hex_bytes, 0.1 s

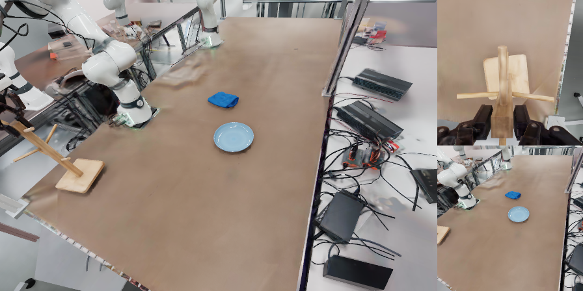R -717 387 470, 0 100 0, -30 0 -95, 25. Camera 734, -9 76 65, 99 11 0

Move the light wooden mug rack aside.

7E78138037F67FF7CFFFF
